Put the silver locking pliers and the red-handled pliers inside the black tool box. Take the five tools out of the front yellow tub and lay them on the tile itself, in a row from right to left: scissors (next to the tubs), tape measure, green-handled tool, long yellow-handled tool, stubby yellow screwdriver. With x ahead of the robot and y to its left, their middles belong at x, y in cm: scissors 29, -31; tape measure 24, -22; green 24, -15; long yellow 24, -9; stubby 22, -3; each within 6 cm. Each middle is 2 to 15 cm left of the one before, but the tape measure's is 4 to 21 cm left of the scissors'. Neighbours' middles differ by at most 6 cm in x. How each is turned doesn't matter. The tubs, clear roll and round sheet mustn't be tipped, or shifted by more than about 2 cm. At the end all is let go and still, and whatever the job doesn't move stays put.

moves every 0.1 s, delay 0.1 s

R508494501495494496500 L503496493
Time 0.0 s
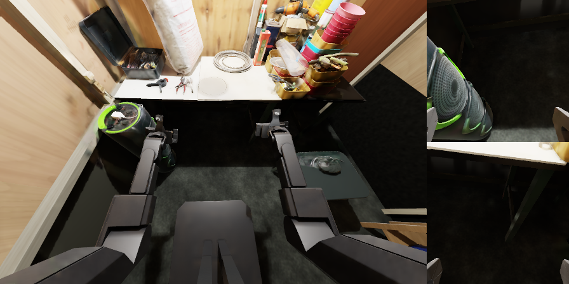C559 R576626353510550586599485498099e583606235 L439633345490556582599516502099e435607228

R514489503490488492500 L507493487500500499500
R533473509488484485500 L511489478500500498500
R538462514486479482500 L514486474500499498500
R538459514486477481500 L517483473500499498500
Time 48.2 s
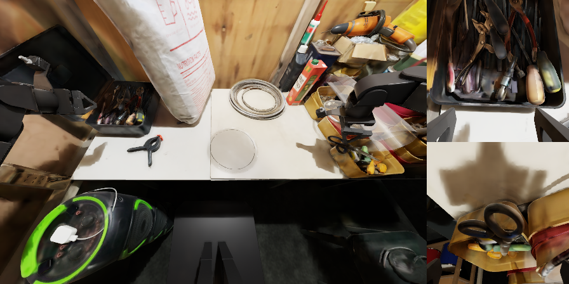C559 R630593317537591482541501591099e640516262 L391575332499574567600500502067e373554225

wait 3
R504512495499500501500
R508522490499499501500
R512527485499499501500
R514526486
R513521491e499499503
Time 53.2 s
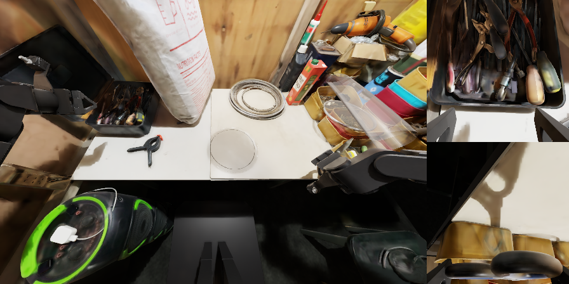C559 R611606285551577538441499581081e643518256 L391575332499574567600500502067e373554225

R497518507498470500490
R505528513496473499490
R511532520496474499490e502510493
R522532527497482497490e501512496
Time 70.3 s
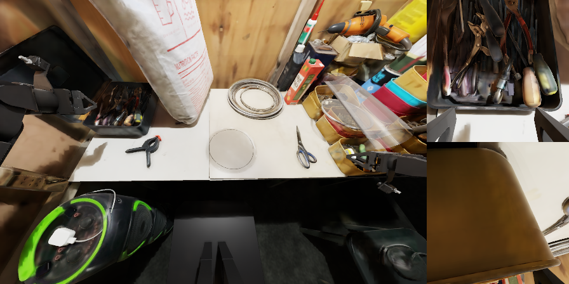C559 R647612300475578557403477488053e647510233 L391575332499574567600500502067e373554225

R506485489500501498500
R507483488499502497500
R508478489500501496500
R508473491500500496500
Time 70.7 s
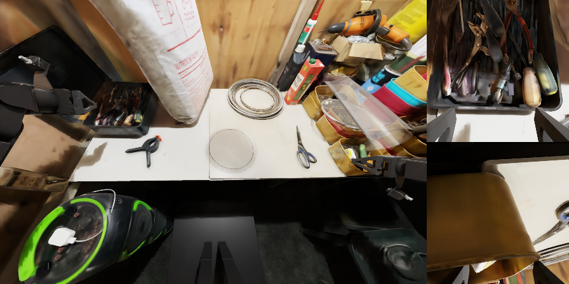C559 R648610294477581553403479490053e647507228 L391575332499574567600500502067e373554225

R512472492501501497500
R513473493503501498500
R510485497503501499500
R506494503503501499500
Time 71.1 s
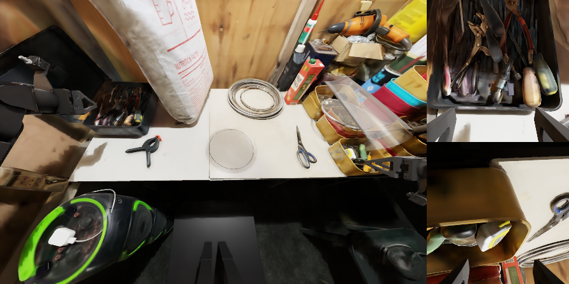C559 R651603290479583552402481490053e647503221 L391575332499574567600500502067e373554225

R504498506
R504500507
R502503509
R503503507
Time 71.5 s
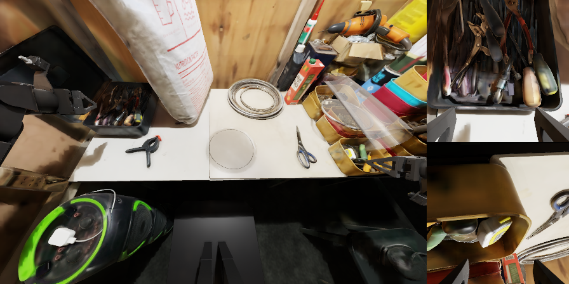C559 R650603291478582554402481490053e647503220 L391575332499574567600500502067e373554225

R506501504
R508498502
R508498502
R507498502
R507498502
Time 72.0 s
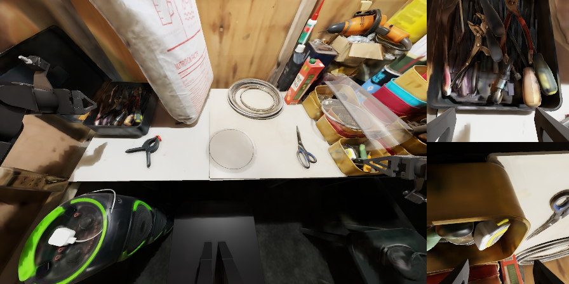C559 R650604291478581554402480490053e647503222 L391575332499574567600500502067e373554225

R505498502
R504498502
R503499501
R502500500
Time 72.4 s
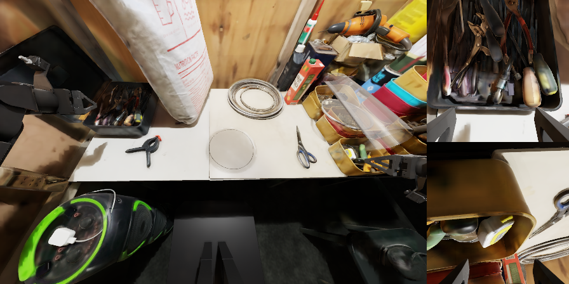C559 R651603292479581554402481490053e647503222 L391575332499574567600500502067e373554225

hold
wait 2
R500504504502502500500
R500508508504505501500
R497513508502503501500
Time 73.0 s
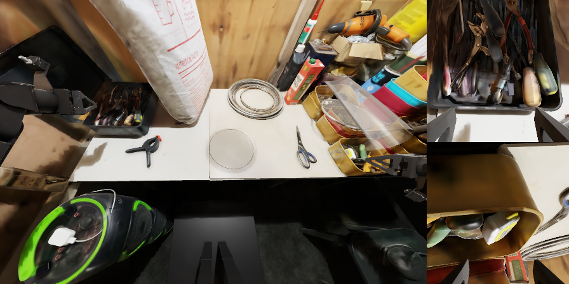C559 R652603293481580557402483492053e647504222 L391575332499574567600500502067e373554225

R493516509
R494516510
R497515507
R499511503
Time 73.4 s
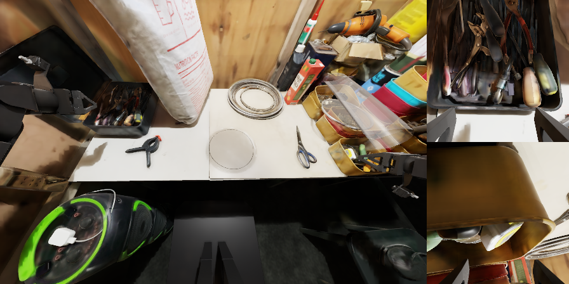C559 R651607297482579559402483493053e647506226 L391575332499574567600500502067e373554225

R498510502
R498511501
R497512502
R496512501
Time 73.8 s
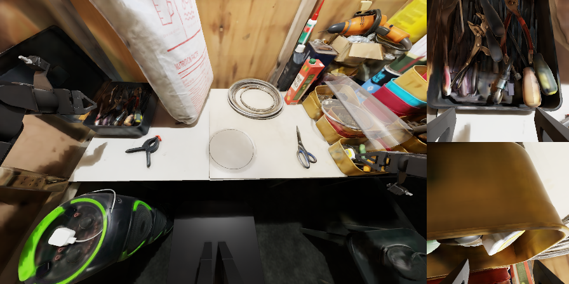C559 R651609299482578559402483493053e647508229 L391575332499574567600500502067e373554225

R497512501
R497512500
R497510499
R498509497
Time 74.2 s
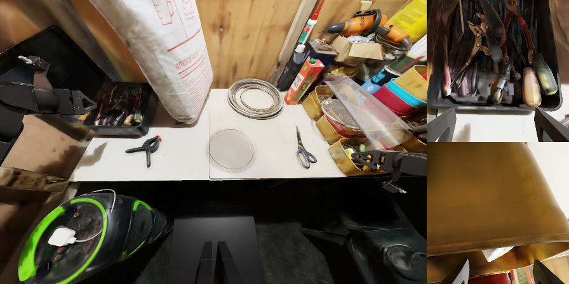C559 R651610301482578559402483493053e647509231 L391575332499574567600500502067e373554225

R499507496
R498507496
R497507496
R497507496
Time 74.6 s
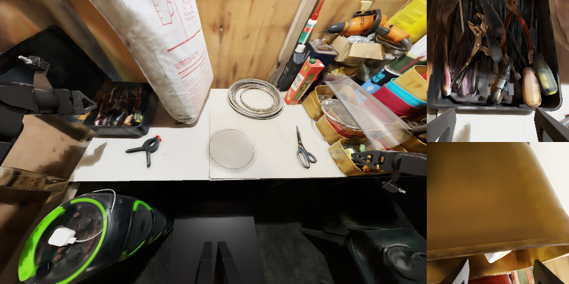C559 R651611301482578559402483493053e647509231 L391575332499574567600500502067e373554225

R497506498
R498503499
R499502499
hold
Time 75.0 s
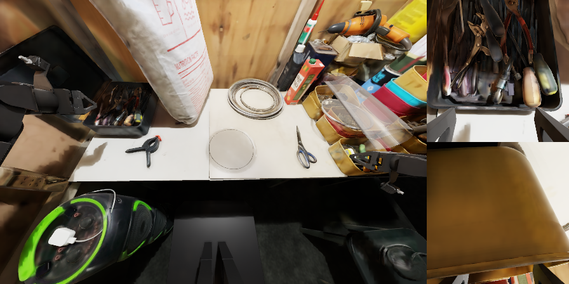C559 R650612300482579558402482493053e647510232 L391575332499574567600500502067e373554225

hold
R499504502
R498506504
R497507505
R498507506
R499507505
R498508505
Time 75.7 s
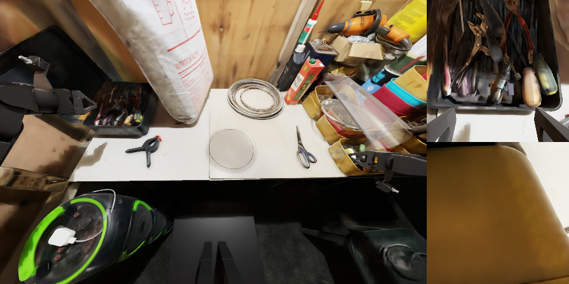C559 R650614302482579558402482493053e647511234 L391575332499574567600500502067e373554225

R498507504
R498506503
R498506503
R498507503
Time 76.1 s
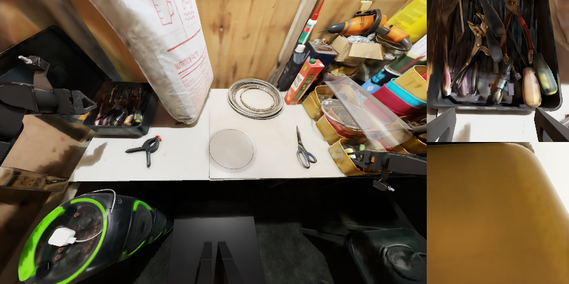C559 R650616303482579559402482494053e647512236 L391575332499574567600500502067e373554225

R497507504
R497507504
R497506503
R497506503
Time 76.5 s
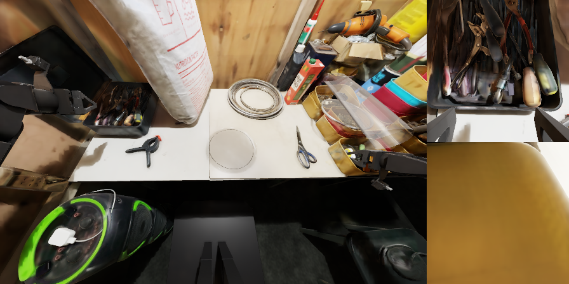C559 R650616304482579559402482494053e647513237 L391575332499574567600500502067e373554225

R497506502
R497505501
R497505501
R497505501
R497505502
R497505501
R497505501
R497505501
R497505501
R497505501
R497505501
R497505501
R499506501
R499506501
R500506501
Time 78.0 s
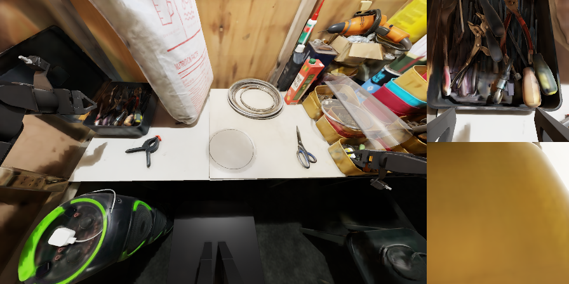C559 R650616305481578559402482493053e647513238 L391575332499574567600500502067e373554225

R500506500
R500506499
R500506499
R500506499
R500505499
R500505499
R500505499
R500505499
R500505499
R500505499
R500505499
R500505499
R500505499
R501505497
R501505495
R501505493
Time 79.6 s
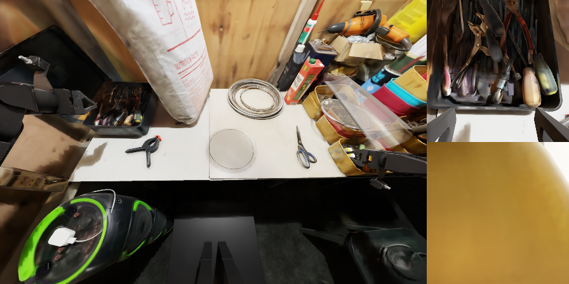C559 R650617305481578560402481493053e647514238 L391575332499574567600500502067e373554225

R502505491
R502504490
R503504488
R503502488
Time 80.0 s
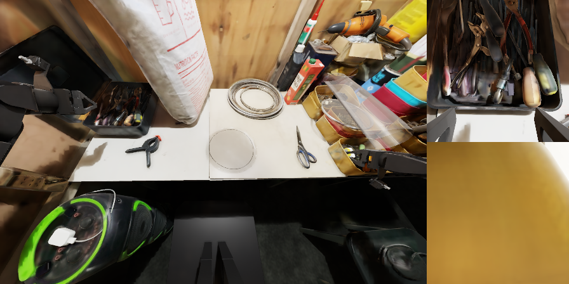C559 R650617305481577560402481493053e647514238 L391575332499574567600500502067e373554225

R502499488
R502497488
R503494488
R501494491
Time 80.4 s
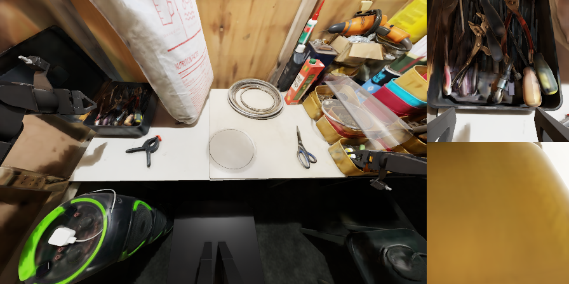C559 R650616304481578559402481493053e647513238 L391575332499574567600500502067e373554225

R499493496
R497494499
R496494499
R496495499
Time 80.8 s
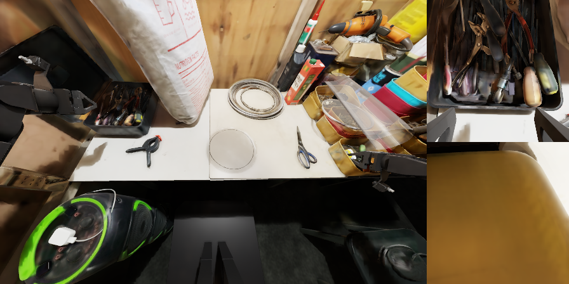C559 R650616302482579558402482495053e647512236 L391575332499574567600500502067e373554225

R496495499
R496495499
R496495499
R496495499
R498495500
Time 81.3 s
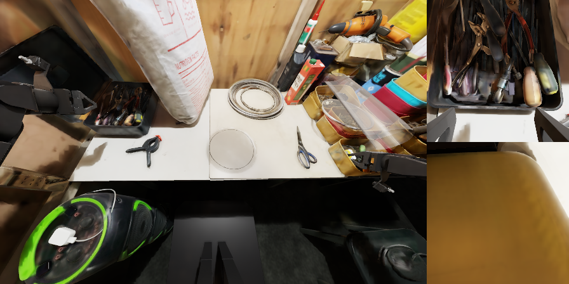C559 R650616302483580558402483494053e647512236 L391575332499574567600500502067e373554225

R499496502
R500498502
hold
hold
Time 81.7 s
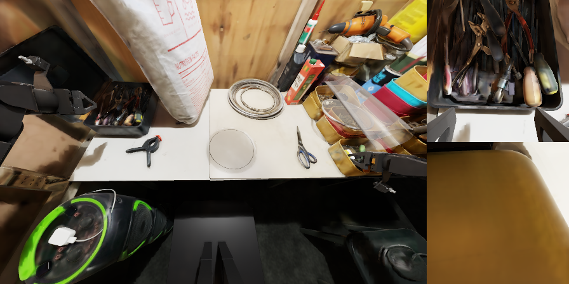C559 R649615301482579558402482494053e647512235 L391575332499574567600500502067e373554225

R502497498504501499475
R504494494507502498475
R507495496509502496488
R509499498510502495500
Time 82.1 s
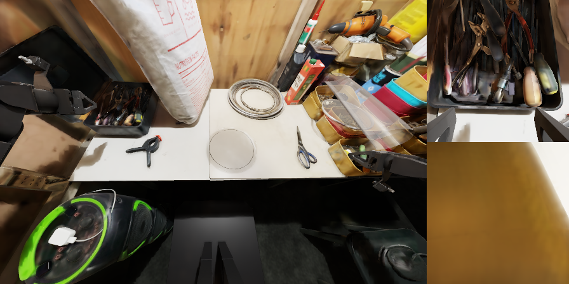C559 R649612303483574565402484493026e647511234 L391575332499574567600500502067e373554225

R505503500506502497500
R502509498
R501512499
R502511499499500499500
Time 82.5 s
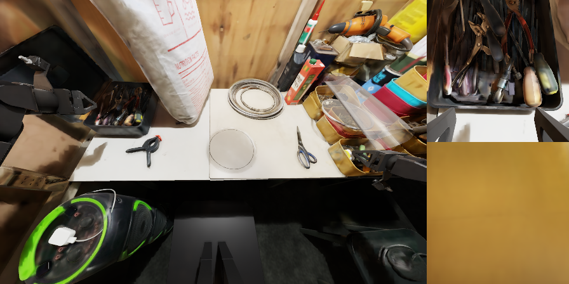C559 R651610304487568573401488493027e647510233 L391575332499574567600500502067e373554225

R501513500
R503513498
R505514498
R505513498
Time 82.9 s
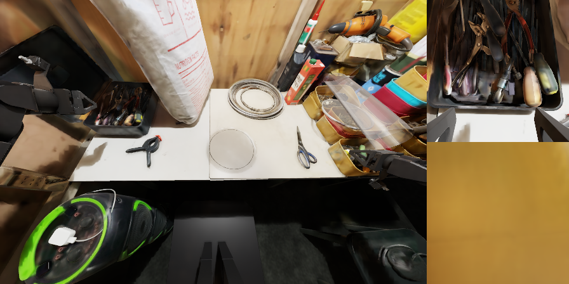C559 R650611305486567573401488492027e647511234 L391575332499574567600500502067e373554225

R505512497
R504510497
R505510496
R505510496
R505510496
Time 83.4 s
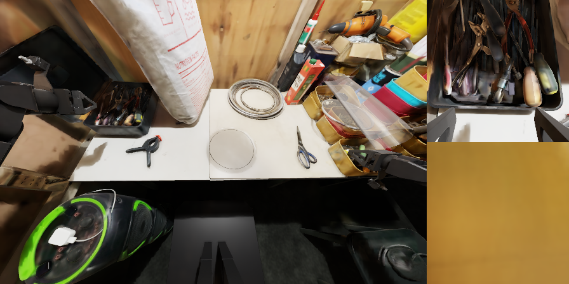C559 R650612305486567573401488492027e647512235 L391575332499574567600500502067e373554225

R503507498
R502504500
R502503499
R502503499
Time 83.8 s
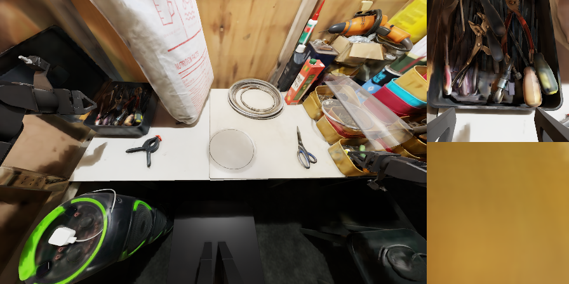C559 R651613305487568573401488493028e647512236 L391575332499574567600500502067e373554225

R502503499
R502503499
R501503499
R501503499
R501503499
R501503499
R501503499
R503502498499499500500
R504502497499497500500
R506501497498496499500
R507501496498495498500
R509500496499496498500
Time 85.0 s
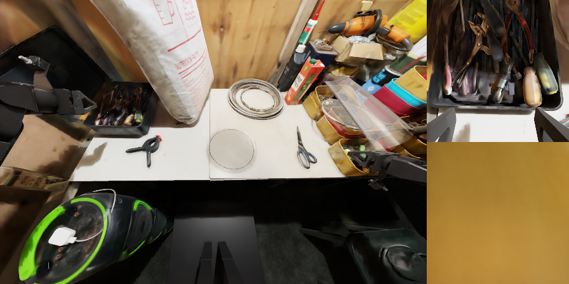C559 R651613305482568571402487488028e647513237 L391575332499574567600500502067e373554225

R510499496499496498500
R509500496499498498500
R509500498
R508500498
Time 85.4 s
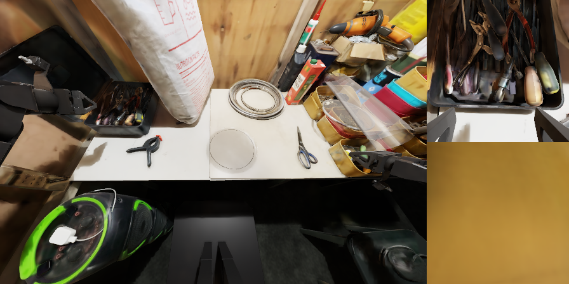C559 R651613304479569569402487483029e647513237 L391575332499574567600500502067e373554225

R507500498
R507500498
R507500498
R507500498
R507500498
R507500498
R506500498
R506500498
R506500498
R506500498
R506500498
R506500498
R507499498
R509499497499499498500
R510498497
R511498497
R510498497500499498500
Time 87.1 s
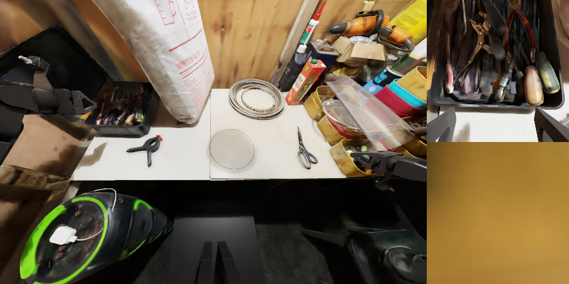C559 R652613304478569569402487482029e647513237 L391575332499574567600500502067e373554225

R509498497
R509498497500499499500
R508497497
R508497498499499499500
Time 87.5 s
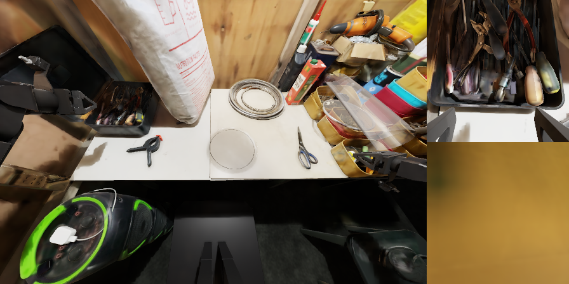C559 R654613303477570568403487480029e647513237 L391575332499574567600500502067e373554225

R507498498
R506498499
R505498499
R504498500
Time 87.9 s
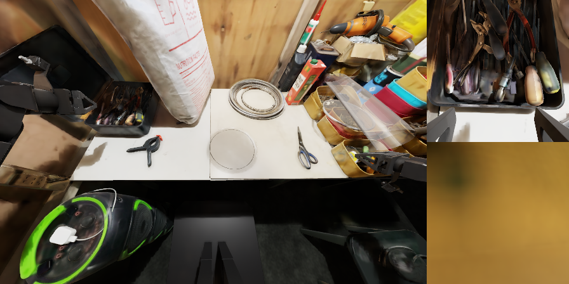C559 R656613302476571567403487479029e647513237 L391575332499574567600500502067e373554225

R503499499
R503499500
R503499500
R503499500
R502499500
R502500500
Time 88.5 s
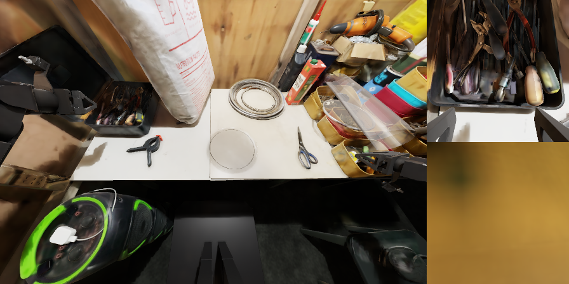C559 R656612302477571567403488479029e647513237 L391575332499574567600500502067e373554225

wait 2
R503500499
R504499498500499500500
R504499498
R503500499
R502500498500499500500
R501500498
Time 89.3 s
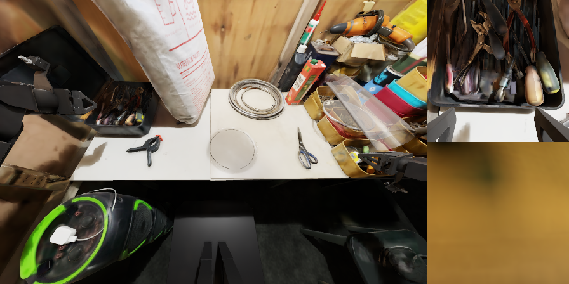C559 R658612302477571567403488478029e647513237 L391575332499574567600500502067e373554225

R500501498
hold
hold
R499501499
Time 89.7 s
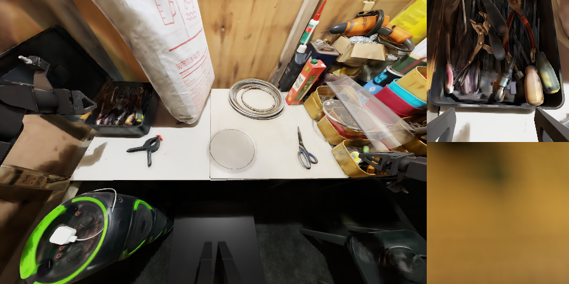C559 R658612301476571567403489478029e647513237 L391575332499574567600500502067e373554225

R499501499
R499501499
R498502499
R498502499
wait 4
R496499498497500500524
R493497496494500499524
R488498496492501499513
R480499501494501501500
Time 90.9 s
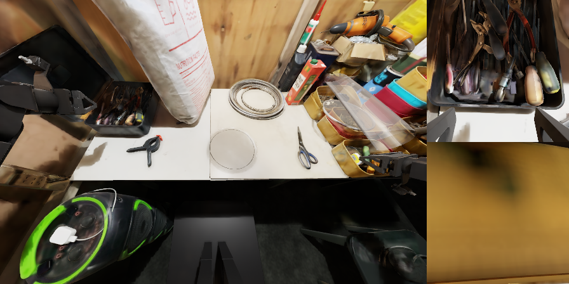C559 R660612299481577560402491480051e647512235 L391575332499574567600500502067e373554225

R478500506497500502500
R477502507497499503500
R478502508497499503500
R480502508499499503500
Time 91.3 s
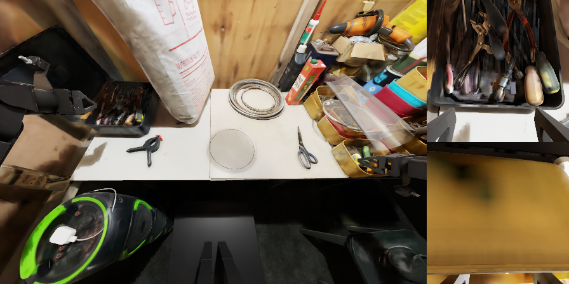C559 R658613297485583554402493484052e647510233 L391575332499574567600500502067e373554225

R480504508499498503500
R481505509499498503500
R484504511500498503500
R484504511501498503500
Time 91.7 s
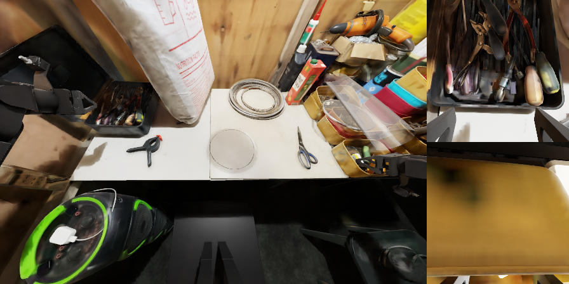C559 R657614297485584552401492485052e647510232 L391575332499574567600500502067e373554225

R484504511501498503500
R484504510501498503500
R484504510501497503500
R484504510501497503500
R486503508500498503500
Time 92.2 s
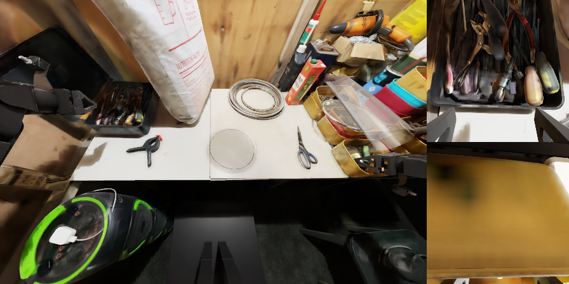C559 R656614298484584552402492484052e647510233 L391575332499574567600500502067e373554225

R493500503
R500498500
R502498500
R502498500
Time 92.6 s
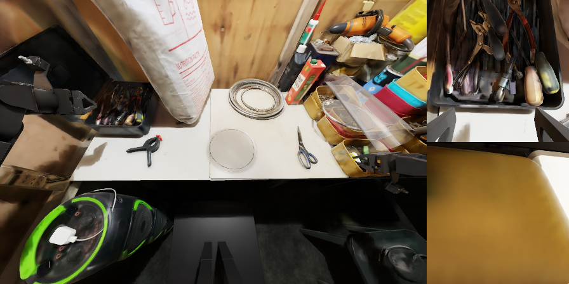C559 R653615299482584551402489483052e647511235 L391575332499574567600500502067e373554225

hold
hold
R502499500
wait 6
R501498499503504500500
R503495498505507501500
R502497496505508502476
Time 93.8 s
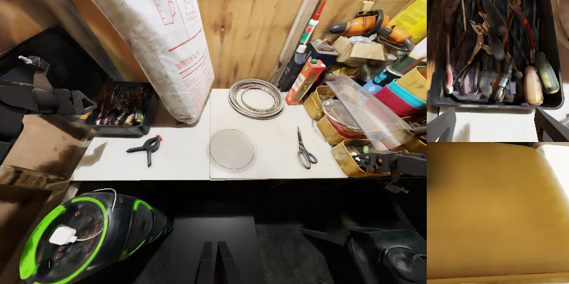C559 R653613300484582555401489486052e647511234 L391575332499574567600500502067e373554225

R503502497506509501476
R499507496502505500488
R496510493
R498510494
